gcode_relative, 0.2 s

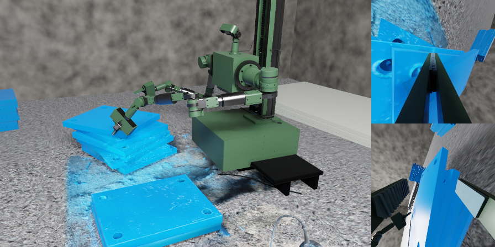R 474 -655 303, 96 14 -26, -18 -43 -89, 78. L 728 -76 255, 44 -49 -75, 53 -54 66, 0. Camera 938 1742 965, -32 -88 -34, -94 34 0

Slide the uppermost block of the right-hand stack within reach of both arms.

T1 G91 G1 X9.0 Y-9.0 Z-1.2 A1.3 B0.2 C0.0 S76.1
T2 G91 G1 X0.2 Y-1.5 Z0.1
